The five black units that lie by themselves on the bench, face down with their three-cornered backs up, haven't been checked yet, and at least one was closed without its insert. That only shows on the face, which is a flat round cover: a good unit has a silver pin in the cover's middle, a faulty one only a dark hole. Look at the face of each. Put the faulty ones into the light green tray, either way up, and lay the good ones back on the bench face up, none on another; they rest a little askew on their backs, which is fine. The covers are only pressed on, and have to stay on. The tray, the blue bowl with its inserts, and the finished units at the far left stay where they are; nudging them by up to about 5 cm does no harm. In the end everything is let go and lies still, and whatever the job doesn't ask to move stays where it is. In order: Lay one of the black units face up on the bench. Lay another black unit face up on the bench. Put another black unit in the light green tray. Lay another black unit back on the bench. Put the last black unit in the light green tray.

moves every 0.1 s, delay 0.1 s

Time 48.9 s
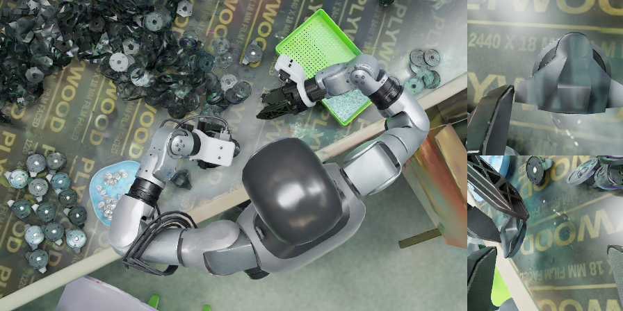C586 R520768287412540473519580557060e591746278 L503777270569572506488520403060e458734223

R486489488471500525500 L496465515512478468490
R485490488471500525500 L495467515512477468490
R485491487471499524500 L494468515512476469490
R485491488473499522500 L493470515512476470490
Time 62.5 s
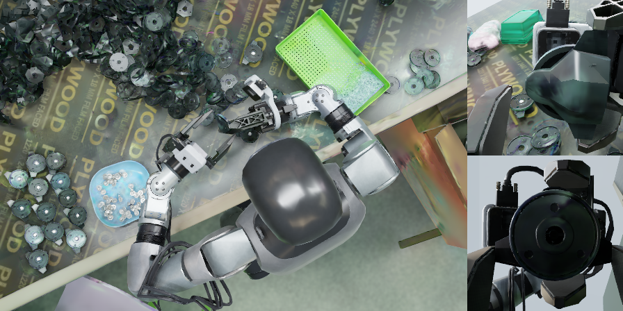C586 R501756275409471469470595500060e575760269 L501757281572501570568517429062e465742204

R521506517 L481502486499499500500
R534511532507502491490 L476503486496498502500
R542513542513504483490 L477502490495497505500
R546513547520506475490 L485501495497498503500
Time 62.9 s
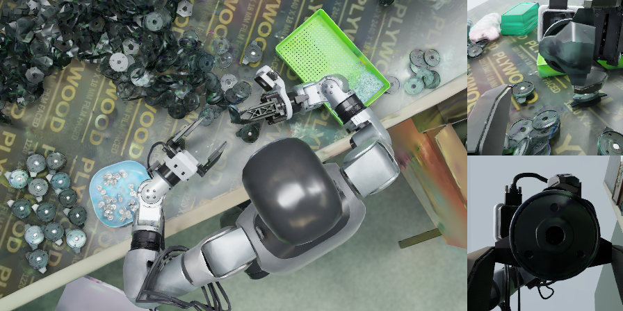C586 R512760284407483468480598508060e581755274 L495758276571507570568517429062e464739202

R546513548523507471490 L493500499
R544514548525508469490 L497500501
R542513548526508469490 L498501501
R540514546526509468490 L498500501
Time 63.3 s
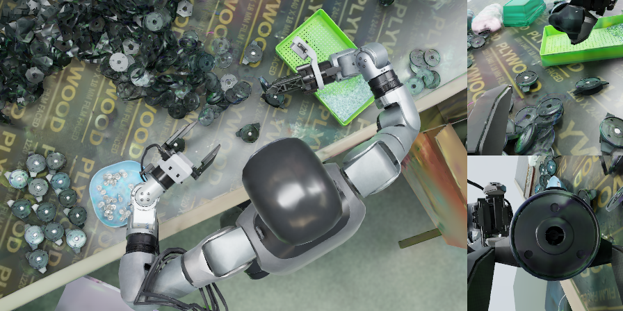C586 R527765300407527476517592536060e590745281 L493758275571508570568517429062e463737201

R539515546527509468490 L498500501
R538515545527509468490
R538515545527509467490e510478506
R537517543528509467490e507483504
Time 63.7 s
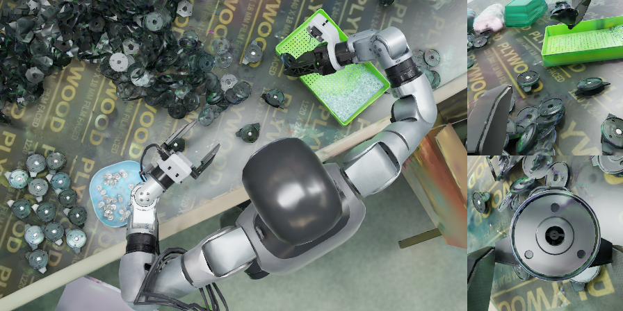C586 R540772314424565498552562558060e594738284 L493758276571507570569517429062e464737201

R535518541528508468490
R528519534525507471490
R529521532525508470490
R521518524520507477490
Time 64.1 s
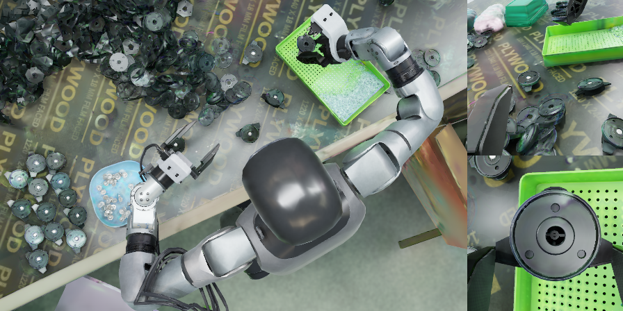C586 R550781325453584525572520566060e595736284 L493758276570507571569517429062e464737201

R515516517516505482490
R512509512510504489490
R509502509506503494490
R508498507504502497490
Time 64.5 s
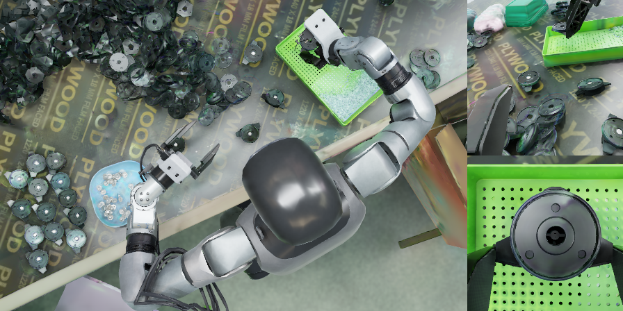C586 R552786328465586537575502566060e593739283 L493758276570507571569517429062e464737201

R507498506503502498490
R507498506502502498490
R507498506502502498490
R506498505
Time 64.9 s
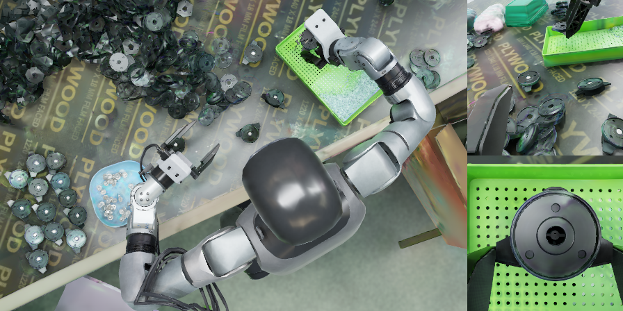C586 R552786328467587537576501566060e593739283 L493758276570507571569517429062e464737201

R504498504
R502498503
R502499502
hold
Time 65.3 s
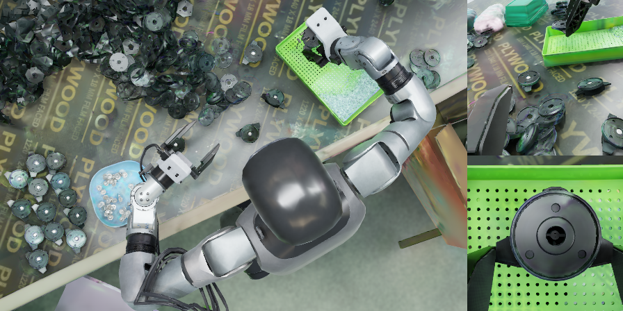C586 R553785329468586539576499565060e593739283 L493758276570507571569517429062e464737201

hold
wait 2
R500508498
R501517497
R501523495
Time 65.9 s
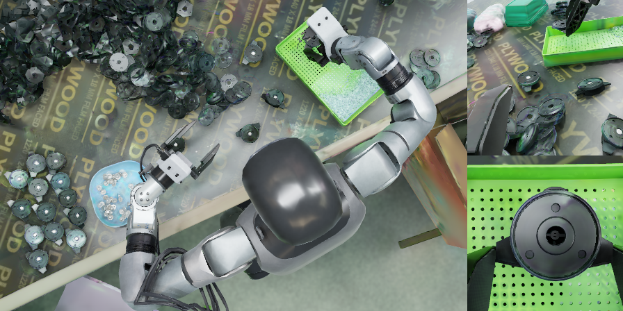C586 R554787330468586540577498564060e593740283 L493758276570507571569517429062e464737201

R500525494
R498519497
R497515500
R497511500
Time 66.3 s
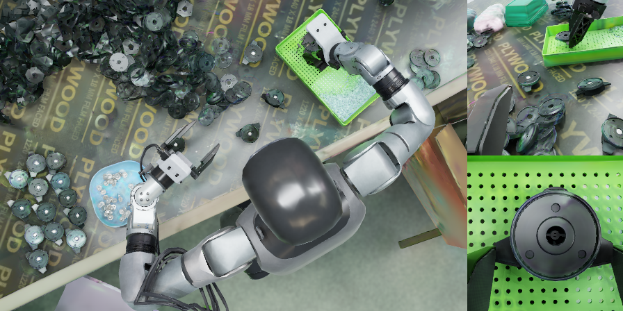C586 R554793329469586540577498564060e593742281 L493758276570507571569517429062e464737201

R496507500
R497504498499499501516
R497503497499499501516
R497503497499499501511
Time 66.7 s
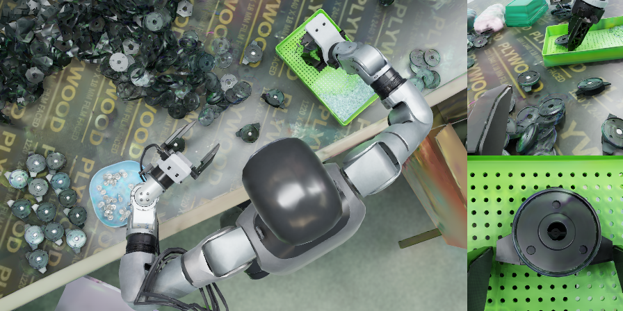C586 R554794330468586540577499564073e593742281 L493758276570507571569517430062e464737201

R498503497
R499491496
R500479495
R503458491504500505500
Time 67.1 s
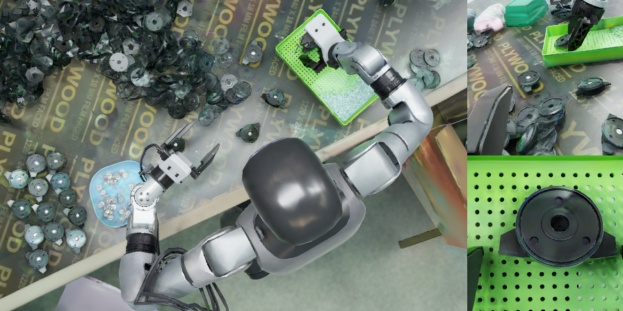C586 R554792329468586540576498565074e594741280 L493758276570507571569517430062e464737201

R505443488510500510500
R503451490512499512500
R497462496514499512500
R496479501510499508500
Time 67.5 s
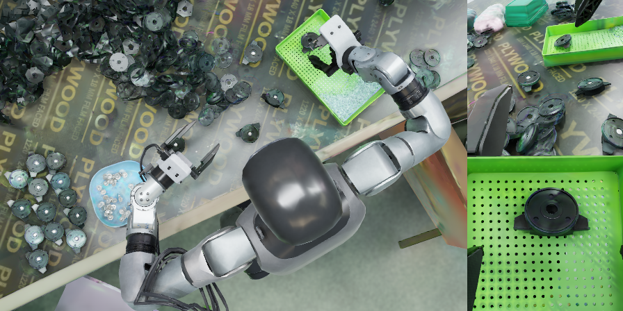C586 R557778326461578549577499564074e600738275 L493758276570507571569517430062e464737201

R496489501505499505500
R498495502
hold
hold
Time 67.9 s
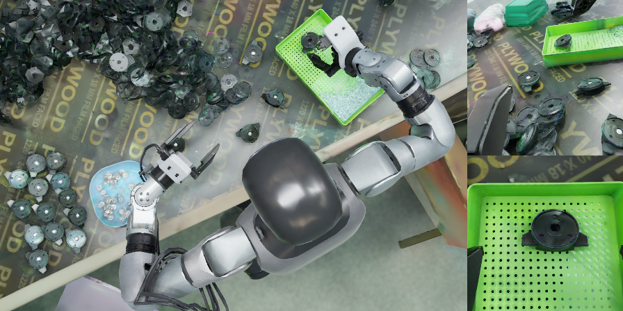C586 R555775326457574552576500565074e602738272 L493758276570507571569517430062e464737201

hold
hold
hold
hold
hold
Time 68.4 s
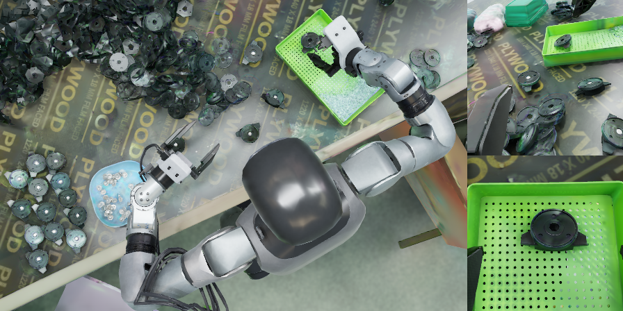C586 R556775326457574552576500564074e602738272 L493758276570507571569517430062e464737201

hold
hold
hold
hold
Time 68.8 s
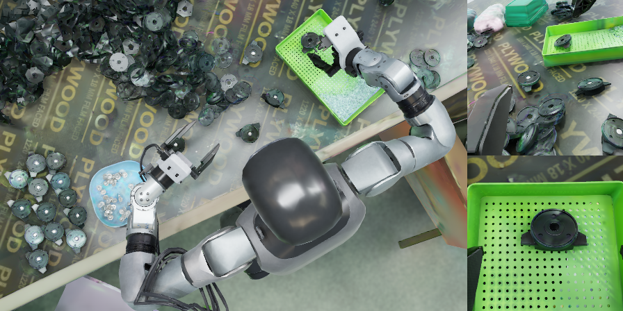C586 R556775326457574552576500564074e602738272 L493758276570507571569517430062e464737201

hold
hold
hold
hold
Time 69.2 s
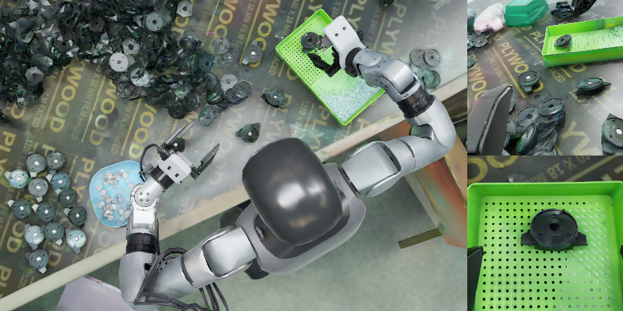C586 R556775326457574552576500564074e602738272 L493758276570507571569517430062e464737201

done
